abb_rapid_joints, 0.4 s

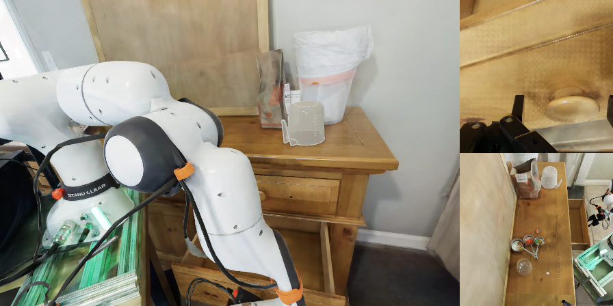R joints -43 87 -10 -86 62 112 33, 316 -204 -387, 23 78 -58, 74 -53 -42, 70. Camera 218 -586 349, 24 86 -46, 94 -32 -11
MoveAbsJ [-43.2,86.6,-10.5,-85.9,62.4,112.3,33.1], vmax, fine, tool0;
g_MoveTo 70.3;

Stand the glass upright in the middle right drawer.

MoveAbsJ [-42.5,80.4,-12.7,-90.3,59.1,111.2,28.6], vmax, fine, tool0;
g_MoveTo 69.6;
